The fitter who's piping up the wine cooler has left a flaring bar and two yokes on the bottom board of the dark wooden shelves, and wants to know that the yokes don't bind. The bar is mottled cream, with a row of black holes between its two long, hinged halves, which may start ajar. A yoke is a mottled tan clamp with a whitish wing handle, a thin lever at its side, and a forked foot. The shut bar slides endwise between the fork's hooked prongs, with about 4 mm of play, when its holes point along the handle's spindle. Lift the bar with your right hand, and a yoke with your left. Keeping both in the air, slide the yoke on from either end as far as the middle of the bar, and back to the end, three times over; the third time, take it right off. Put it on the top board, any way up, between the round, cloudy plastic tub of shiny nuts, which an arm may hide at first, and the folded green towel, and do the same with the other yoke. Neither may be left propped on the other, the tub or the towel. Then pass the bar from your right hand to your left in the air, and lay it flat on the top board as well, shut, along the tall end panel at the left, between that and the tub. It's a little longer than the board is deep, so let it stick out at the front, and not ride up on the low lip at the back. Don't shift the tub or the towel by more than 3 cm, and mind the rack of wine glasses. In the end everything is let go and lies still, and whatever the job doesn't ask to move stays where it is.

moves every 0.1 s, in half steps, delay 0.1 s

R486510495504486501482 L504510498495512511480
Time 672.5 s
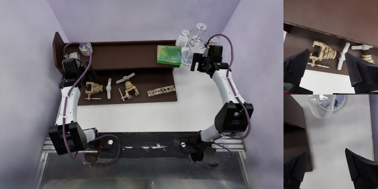C563 R593690400505569573600502492087 L424692384492561579594479526086

R474520491509470504482 L510520497489524519480
R463526486514458505487 L512528494484534528485
R458506489522450507500 L515532493481542533500
R454484499532446506500 L518526493483546537500
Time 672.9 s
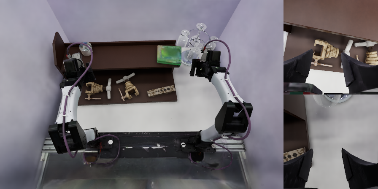C563 R590700396495572569600505502069 L424695383494564576597487519067

R450478501537444507500 L515522493484550538500
R450482498537444507500 L514516495487550538500
R448488494535442506500 L512514497487550538500
R450488491535442506500 L514512498487552538500
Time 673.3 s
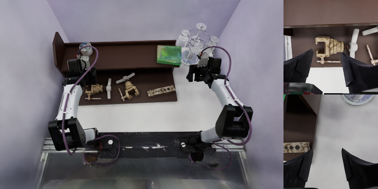C563 R585704393476566571596509525069 L426700382498570571600504500067

R448488489537440507500 L514510498487552538500
R449488485534440508500 L511508498489552539500
R447488484534440508500 L510504500492552539500
R446490483531440508500 L508502503492552539500
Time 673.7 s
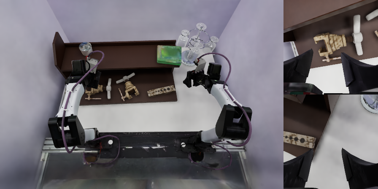C563 R579708389456558568587510548069 L428704380502576565595518476067

R444496482530438510500 L508504503492552539500
R446504483526438509500 L506506502489550539500
R446514483521438508500 L506504502489550539500
R444522482517438510500 L505504504489550539500
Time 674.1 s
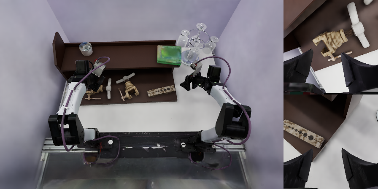C563 R573710386437550559571507570069 L430707379504580560583531453067

R444520482515438511500 L505502504489550539500
R443514483515438511500 L505500506489550539500
R444506489516438512500 L507500508489550539500
R440500491518436513500 L507500508489548539500
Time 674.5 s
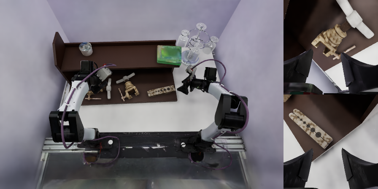C563 R567717384423547543552508585069 L431710378504585553564538433067

R435502487515436513500 L507502508487548538500
R436506483511436515500 L507504510487548538500
R437506478508438516500 L507506510486546537500
R451496479507454515500 L505500511489534529500
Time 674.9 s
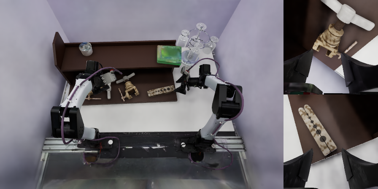C563 R560722384413544522526504596069 L433713378502589546541541419067

R456494475505460516500 L505500511490530527500
R459490475504464515500 L503498512490528525500
R459488485505466516500 L506498512491526523500
R463488486501472516500 L505496511491522519500
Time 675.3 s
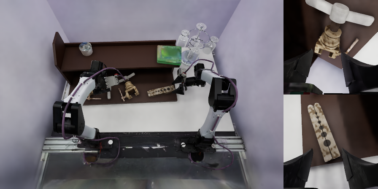C563 R556725383409542506507501600069 L435715379498591540524540411067

R471482482499480514500 L506496509491520519500
R479476487498490513500 L506496512491518519500
R483472493498494513500 L509500511490518517500
R484474495498496513500 L509502511490518517500
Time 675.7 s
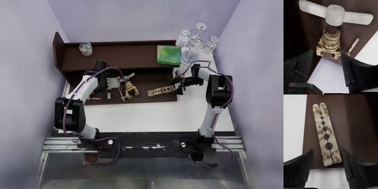C563 R554727382409541498498500600069 L436717380494593536513537408067

R484474498498498513500 L506502509490518517500
R484476498498498513500 L504494508493514512500
R486478499497500510500 L500490507496510509500
R488484499498500506500 L498488506498506506500
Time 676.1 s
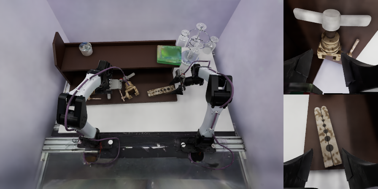C563 R553725382408538497497500600069 L437719381491594533504533406067

R494492498 L498488506499504504500
L499488504
L499488504
L499490504
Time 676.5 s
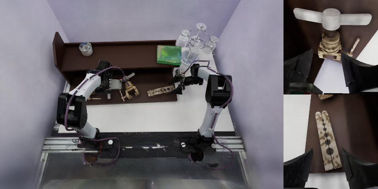C563 R551723381407535496496500600069 L437718381491594533503533406067

L500494503
hold
hold
hold
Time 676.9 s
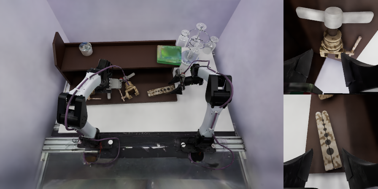C563 R551723381407535496496501600069 L437717381490594532502533406067

hold
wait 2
R496514502503494500500 L502520504
R492526501503490500500 L504540508502500501500
R492526501503490500500 L505540506
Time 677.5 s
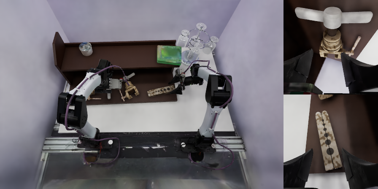C563 R551723382407535496496501600069 L437718382490594532501532405067

R488536499500490500500 L502550504
R488538496498490499500 L499548502
R486538499498490499500 L496548505
R488530499498490499500 L496540502
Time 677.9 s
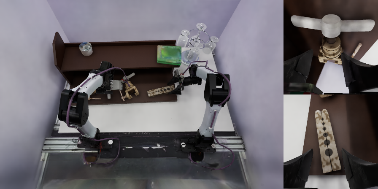C563 R550726382407535493493499600069 L438723383490594532500532405067

R491528499498492499500 L496536502
R492526497497492498500 L496530502
R492528497497492498500 L494532501
R492530497497492498500 L494534498
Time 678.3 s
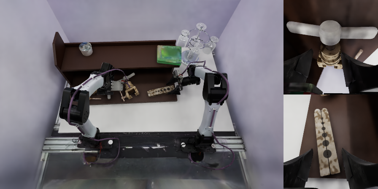C563 R549728383407535491490499600069 L438727384490594533500533406067

R491530496497492498500 L494534495
R494530495497494498500 L495532496
R495526496497494498500 L495528496
R496524495497494498500 L495522496
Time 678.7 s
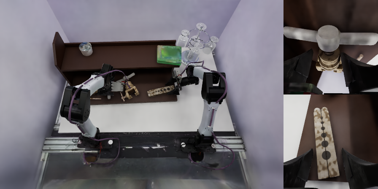C563 R548730383407535489488499599069 L438730384490594533500533406067

R498520496497496498500 L495518494
R499520494497496498500 L495516494
R498518493495496496500 L493516492
R498518493497496498500 L494516491
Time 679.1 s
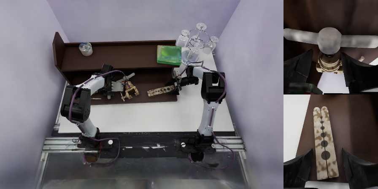C563 R548731383407535489488499599069 L438731385490594533500534406067

R499516494497496498500 L494514491
R501512496 L496508495
R501506498
R503504500
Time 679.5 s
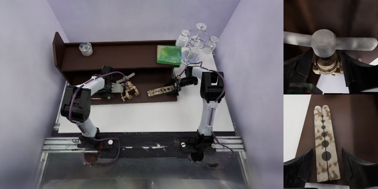C563 R547732383407534487486500599069 L438733383490594533500533406067

R503504500
hold
hold
hold
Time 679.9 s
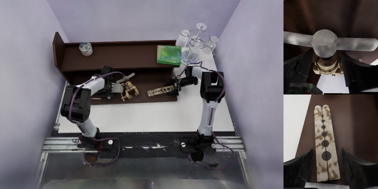C563 R547732383407535487486500599069 L438733383490594533500533406067

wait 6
R501502498500500497460 L500500500500500500460
R501502498498500499460 L500500500500500500460
R500502500498500499460 L500500500500500500460
R500502500498500499460 L500500500500500500460
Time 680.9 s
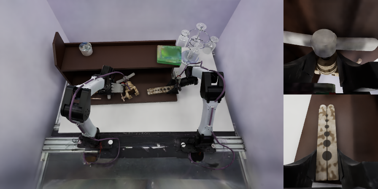C563 R547732382407535487486500599044 L438733383490594533501533406046

R500502500500502500460 L500498500500500500460
R500502500500500500460 L500498500500500500460
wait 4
R500488497 L500486497
R500474493 L499472494
R500444480502504501490 L501442486
R501414468504506501490 L500412476
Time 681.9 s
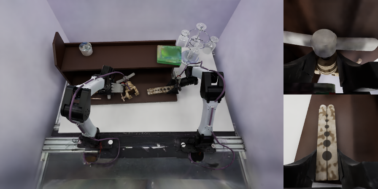C563 R547732382407535487486500599044 L438733383490594533501533406046

R496380455517510507490 L505382459510506493490
R488348449533512516490 L506354458524510488490
R480358470531510525490 L505364489534510488490
R461344489544506535490 L506372485541516485490
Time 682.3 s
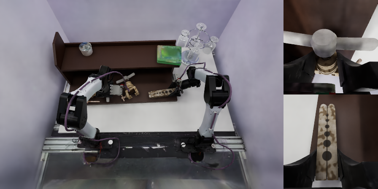C563 R550727374410543490487498599044 L439724374495596529500529404046

R448344497551502539490 L506392472537520483490
R428340487555494543490 L511390454541526478490
R433350486545492543490 L513398472537522483490
R444366502538492543490 L512414504534518490490
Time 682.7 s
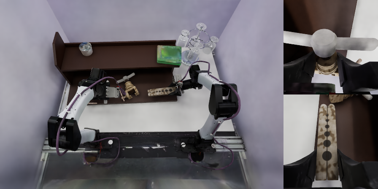C563 R547717372410544498489482598044 L439712365507592539498539408046

R442366502541488545490 L520408507537520487490
R424358496546480546490 L525392493543524482490
R429356493544480545490 L521392498545520483490
R437358491543478543490 L517402510543516489490
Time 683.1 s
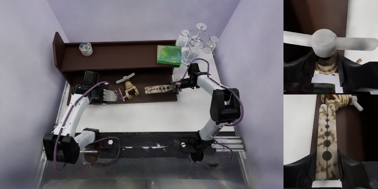C563 R541711373409542502489472595044 L440705359517588544496545411046

R433352490548476543490 L522396504542520486490
R416344493554470544490 L531382495547524480490
R423352491553470543490 L527380500549522481490
R436362486547470541490 L525384516549518487490
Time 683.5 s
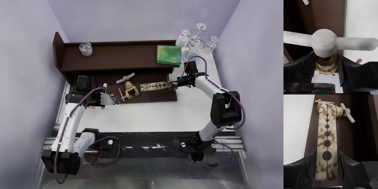C563 R534705375408538503487461591044 L441700353525584548496550414046

R433352490552468541490 L532368514553522485490
R447358491546472539490 L528380526548520488490
R453360493546474539490 L525382530550518489490
R431344497555468540490 L532358521561522485490
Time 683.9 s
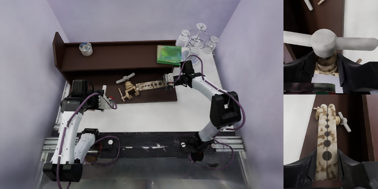C563 R528702375407536501484455588044 L443695348531580551497554416046

R440346498553470539490 L531370525557520487490
R446350496551470539490 L528376530554518490490
R431342499558466540490 L536354519561522485490
R444354499552470538490 L534366525557522487490
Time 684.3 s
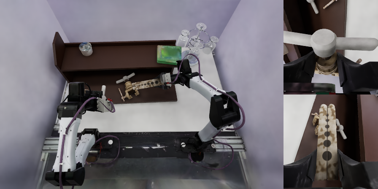C563 R523699375406534500481448584044 L444691346536576554498559419046

R448358497550470537490 L530370527555520488490
R431350499558466540490 L539356518563524484490
R444362499552468538490 L536368522559522486490
R450366498548470535490 L532374524558520488490
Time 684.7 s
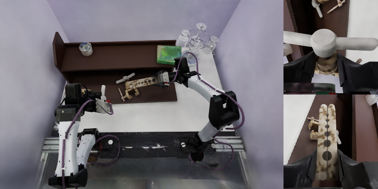C563 R518694377405531498479441578044 L446686344542570558501563422046

R434352499558466540490 L541354515568526485490
R446358496553468539490 L537362520563524489490
R450362493552470538490 L535368523560524492490
R436350493559466541490 L544356517568528488490
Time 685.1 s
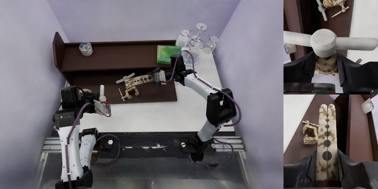C563 R512692378404529496478436573044 L447682342546564562506568427046

R447354491556468538490 L543364519565528488490
R453356490553468539490 L539370521561526490490
R438346490561464542490 L545360513568528488490
R451352489558468540490 L542366513564528490490
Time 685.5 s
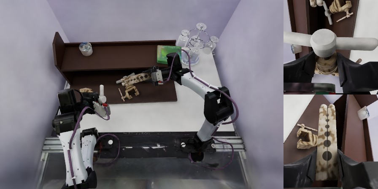C563 R507689380404526494477431569044 L449679341551556566509572431046

R455354487556468538490 L538370516564526494490
R471360479550470537490 L534380518559526501490
R459350482558468540490 L542374513562530496490
R460350483555468540490 L538378516562528496490
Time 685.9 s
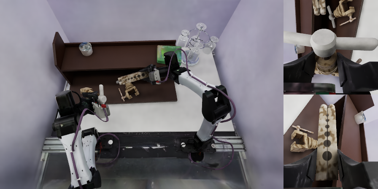C563 R503688381403525492476427564044 L450676340553550568513575435046

R461354482553468539490 L537378517563528499490
R474360474550470537490 L534386518559528504490
R463352476555468540490 L538382516564530500490
R467352478553470539490 L535384516562528500490
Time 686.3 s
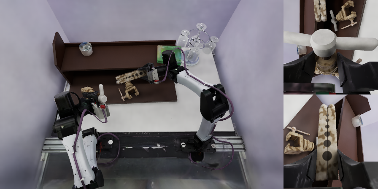C563 R499686382403523491476424561044 L452674340556545569516576437046

R468354476553470539490 L533386516562528503490
R478358472550472537490 L533394516557528507490
R470352476554470537490 L536392512560528502490
R472354477553470536490 L533392512559526504490
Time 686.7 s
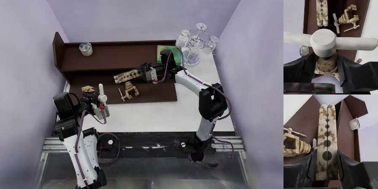C563 R497685383403521490477421557044 L452672340558541571518578440046

R473356476552470538490 L533394512559526504490
R481362469548472535490 L531396512554526504490
R486366468545472533490 L537390510564530494490
R488368469545474533490 L545386506571532485490
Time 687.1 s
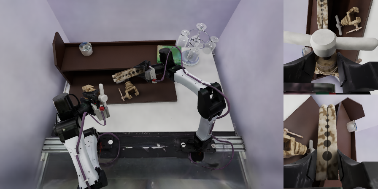C563 R495683384403520489477419554044 L453670340560536572519580443046

R488370469544474532490 L546386504571532487490
R491376469541476532490 L556384501568534495490
R492394470534478528490 L559378501563534502490
R497414473528482523490 L556382504561530505490
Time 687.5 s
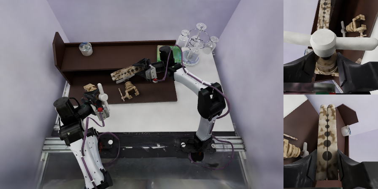C563 R493676383402515485480414546044 L456670341564523573528582450046

R501430478523488517490 L539388508558518505490
R502450487516494512490 L521388515558506502490
R502474494511498505490 L514386518560500502490
R499498504 L513380517562500500490
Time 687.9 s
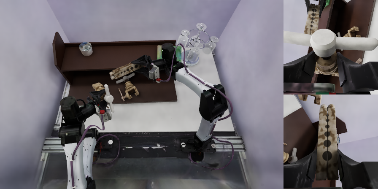C563 R493665379403508479485407534044 L462670341573520566524582448046

R499518512495506496490 L512374511563502502490
R499526514492508494490 L506368509563500499490
R499528514492508494490 L501366508564500500490
R498528513492508494490 L504368505564502500490
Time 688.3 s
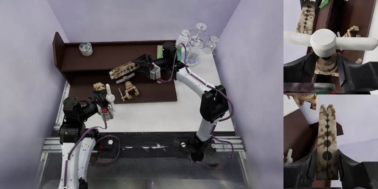C563 R493663379403507477486406531044 L463672342572521567524582448046

R498526513492506494490 L509368501563506499490
R499526512492506494490 L510370500563506499490
R500524507492504494490 L510372500562506500490
R499524504491502496490 L509380501557506500490
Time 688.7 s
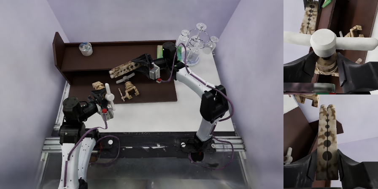C563 R493663380402507480486406532044 L463670343571519568524584451046

R499522502492500497490 L504390505552502501490
R499518502494498498490 L501400506546500499490
R500518500 L502410504542502501490
R498514499 L498426506534500500490
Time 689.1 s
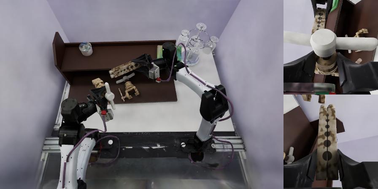C563 R493665380402508481486407534044 L464663342573512568524588459046

R500508497 L498446506527500500490
L501462506522500501490
R501498496 L501474506516500502490
R501498496 L502482504512500501490
